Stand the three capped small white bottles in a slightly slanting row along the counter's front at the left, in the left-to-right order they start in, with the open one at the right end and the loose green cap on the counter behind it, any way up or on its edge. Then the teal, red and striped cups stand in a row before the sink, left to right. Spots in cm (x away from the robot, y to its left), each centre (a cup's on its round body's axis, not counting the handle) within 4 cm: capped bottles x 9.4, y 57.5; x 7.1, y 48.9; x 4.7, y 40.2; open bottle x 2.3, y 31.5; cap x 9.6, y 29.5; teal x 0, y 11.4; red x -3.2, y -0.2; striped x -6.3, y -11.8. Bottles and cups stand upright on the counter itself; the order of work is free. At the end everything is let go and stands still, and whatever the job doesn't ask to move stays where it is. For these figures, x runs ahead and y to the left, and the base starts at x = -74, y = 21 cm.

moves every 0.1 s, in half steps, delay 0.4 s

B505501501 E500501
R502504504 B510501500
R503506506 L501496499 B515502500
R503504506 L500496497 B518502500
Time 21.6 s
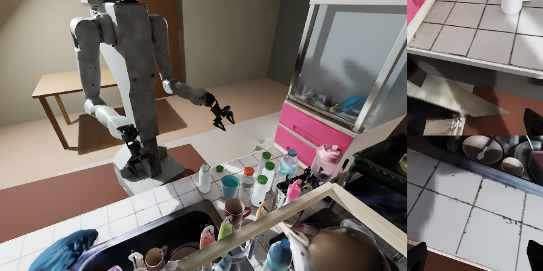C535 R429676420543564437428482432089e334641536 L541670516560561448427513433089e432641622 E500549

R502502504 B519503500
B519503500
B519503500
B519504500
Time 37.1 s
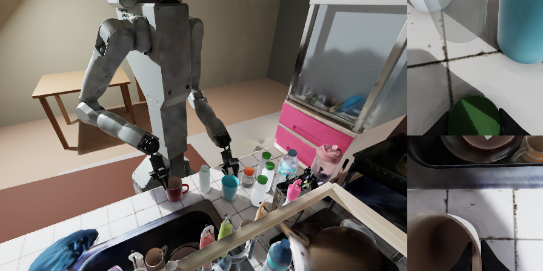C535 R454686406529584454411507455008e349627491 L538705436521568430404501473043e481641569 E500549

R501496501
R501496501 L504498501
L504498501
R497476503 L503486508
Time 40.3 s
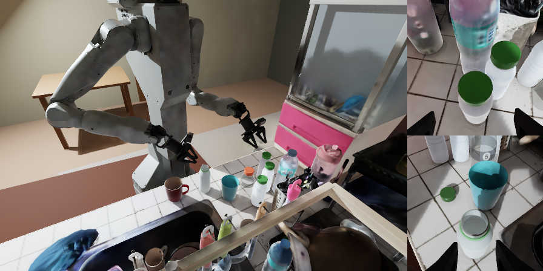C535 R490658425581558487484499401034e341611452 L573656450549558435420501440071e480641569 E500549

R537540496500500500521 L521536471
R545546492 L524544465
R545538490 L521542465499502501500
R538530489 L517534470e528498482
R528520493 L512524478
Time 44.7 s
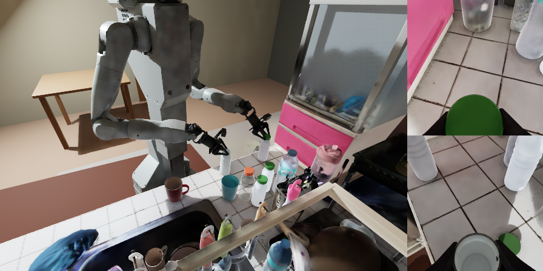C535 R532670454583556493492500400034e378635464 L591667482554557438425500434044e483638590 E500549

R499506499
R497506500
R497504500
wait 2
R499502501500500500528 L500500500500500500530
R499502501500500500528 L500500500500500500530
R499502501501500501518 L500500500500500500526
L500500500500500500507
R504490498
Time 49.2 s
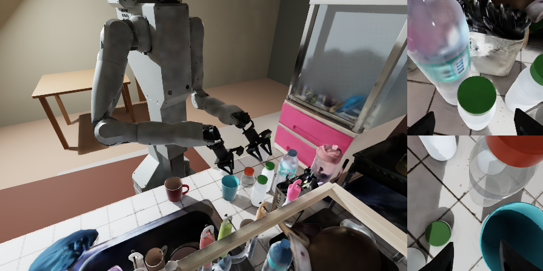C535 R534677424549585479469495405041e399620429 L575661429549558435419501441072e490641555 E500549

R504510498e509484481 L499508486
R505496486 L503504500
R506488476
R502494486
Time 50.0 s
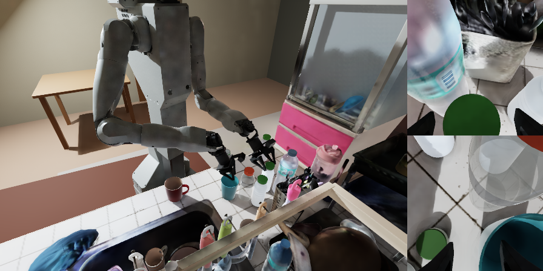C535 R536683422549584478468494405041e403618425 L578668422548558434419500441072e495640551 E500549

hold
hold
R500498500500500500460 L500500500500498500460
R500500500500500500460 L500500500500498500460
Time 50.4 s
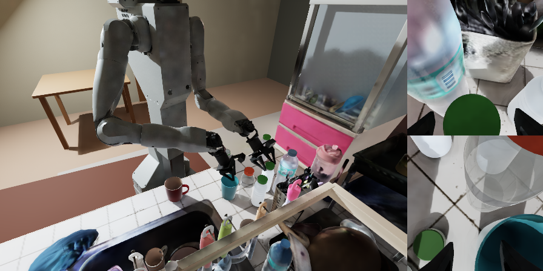C535 R536684421549584478468494406041e403617425 L578668422548558434419500441072e495640551 E500549

R500500500500500500475 L499500499500500500460
R500500503500500500494 L499500499500500500460
R499500501500500500494 L497500497500500500460
R500500503500500500494 L497500497500500500460
R494484503 L497482506
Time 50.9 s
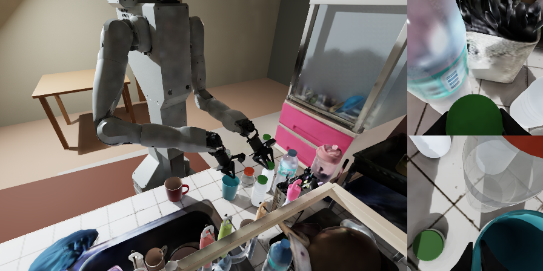C535 R536684421549584478468494406007e403617425 L579668423549558435420500441044e495640551 E500549

R489470506 L493466513
R457464523 L482462549
R428464537e431482483 L472472583
R395484553e406478487 L470502624501494501490
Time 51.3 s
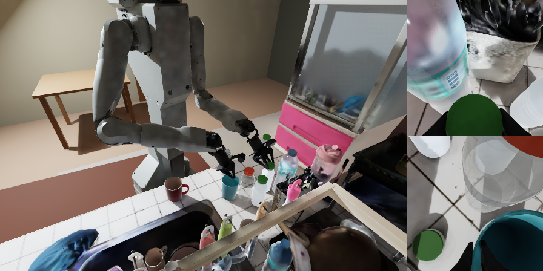C535 R536683421549584477467493406007e402617425 L579668423548558435419500441044e495640551 E500549

R382494552 L475516640501492501490
R383504542 L481514642503490500490e451496621
R386512536 L484508642503490500490e453490620
R402514518 L488506622501492499490
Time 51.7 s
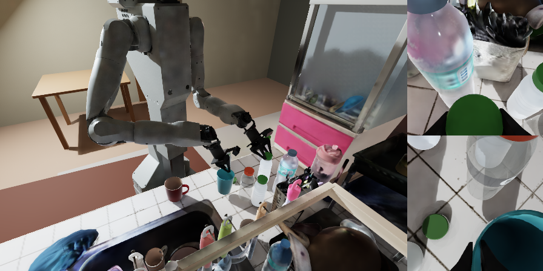C535 R527676426549584477467493406007e394615423 L576658432550556433420500440044e491641559 E500549

R415512507 L490508602500494500490
R442518501 L489516568
R462520500 L491522546
R480522504 L494524524
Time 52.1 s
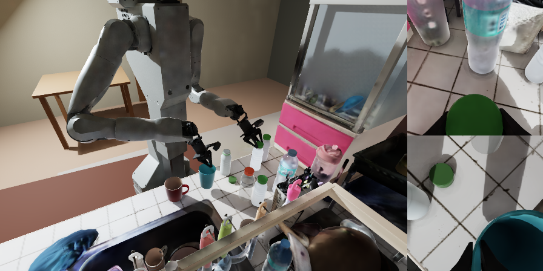C535 R503677434549584477468493406007e374610423 L573661461554557438424501435044e481640581 E500549

R487522502 L499522513
R493522505 L500518506e510496512
R496518502 L500516503e512498511
R499514501 L503512503
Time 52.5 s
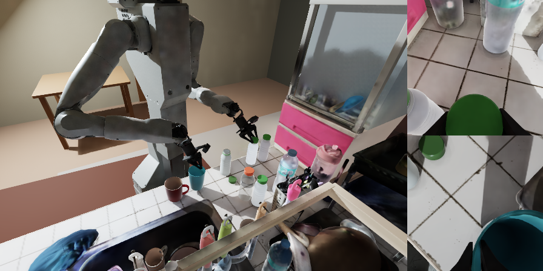C535 R495679433549584476467493406007e366607423 L570665471554558439425501434044e477638592 E500549

R500510503 L500512500
R499506504 L497508500
R500504506e496508510
R502502504e496508510
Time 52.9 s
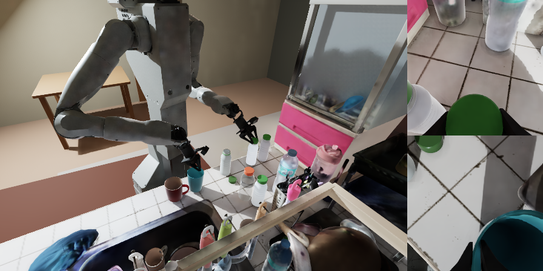C535 R494683433549584477467493406007e366607423 L571667473555557439425500434044e478637594 E500549

R499504507
R497502506
R499502504
hold
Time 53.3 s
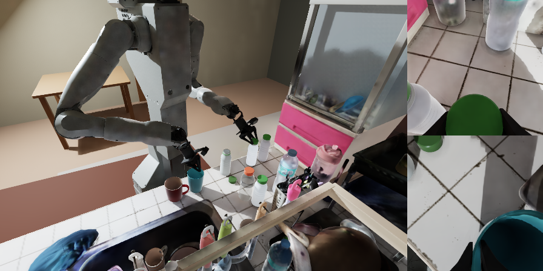C535 R494684434549584476467493406007e366607424 L571668472555557439425500434044e478637594 E500549

R497502503
hold
R499500501503500500526 L500500500501500501524
R500500500503500500526 L500500500501500501524
R500500500500500500520 L500500500500500500521
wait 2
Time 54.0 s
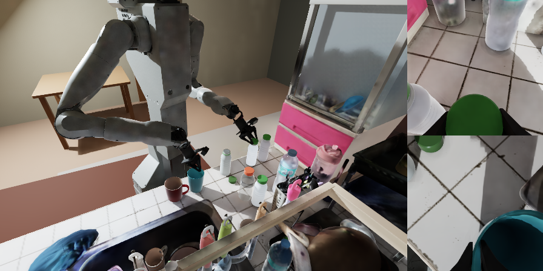C535 R494684434549584477468493406012e365608425 L571668472555557438425500434045e478637594 E500549

hold
hold
R500480500 L497492506
R499460501 L493484510
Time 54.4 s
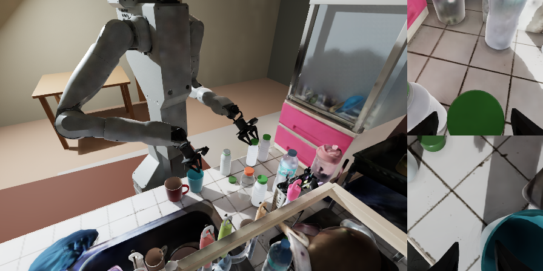C535 R494684434549584478468494406032e365608424 L571668473554557439425500434066e478637594 E500549

R515434498 L484474521
R535418491 L476472529
R574418476501502501500 L469470545
R605424463504504501500 L468470555
R624430456506504500500 L470472568
R622440452506506503500 L475478578
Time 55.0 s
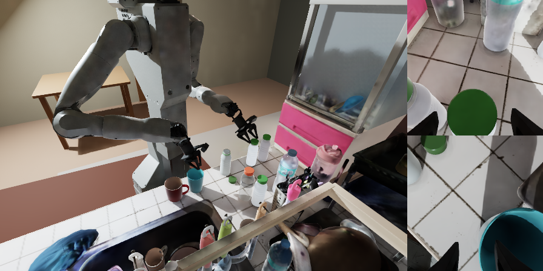C535 R494677434548585478467493406032e366607423 L569664474554557438425500434066e476636596 E500549

R621444448504506504500 L479482576
R622444449506506503500e626482463 L479484567e483462569
R624448451506504503500e628466457 L481486556e489466560
R629452436504506504500e635458459 L487486550
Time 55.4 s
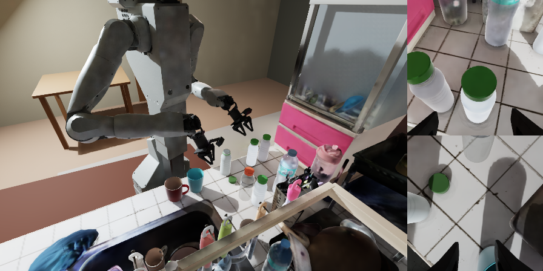C535 R512663427544587480465496407032e381610421 L563658485555556438425500434066e471632606 E500549

R640464424503506503500e642456470 L491488543
R647470431e645454478 L487490532
R626478448e624454483 L491492522
R600484459e599454487 L494492516
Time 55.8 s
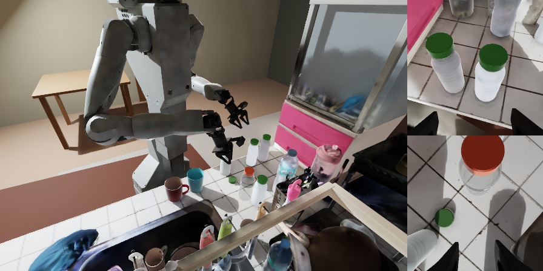C535 R533657418539590483461499408032e405609416 L560655499555557439425501434066e466625619 E500549

R567480472 L498494509
R543478477 L499496504
R519490488e521474486
R507496495e509478487
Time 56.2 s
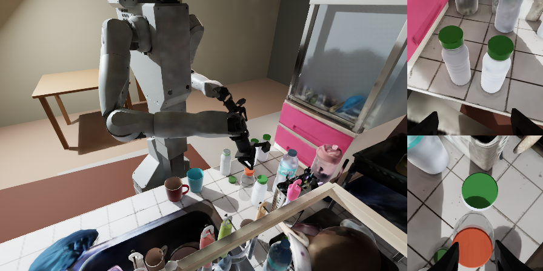C535 R554654408539591484460501408032e424603413 L558653503554558439425501434066e464622623 E500549

R503492494
R505488488
R504492493
R503494494
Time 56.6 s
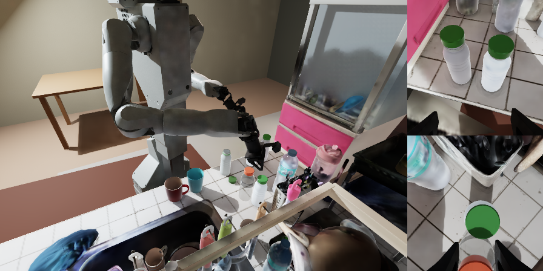C535 R561653406539591484461500408032e432598411 L558653504554558439425501434066e464621624 E500549

R501496496
hold
hold
hold
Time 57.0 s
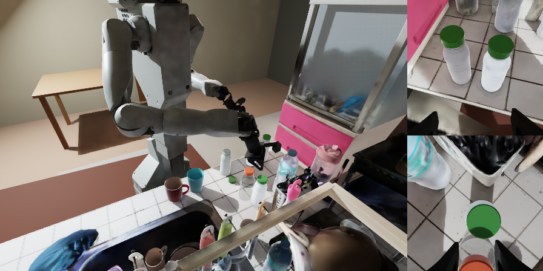C535 R561652406539590484460501408032e432597411 L558653504554557439425500434066e464621624 E500549

hold
R504524493500502500540
R509548487499502501540
R511566488500500503526e523486499
R514568499501498501507e528484499
R515542495
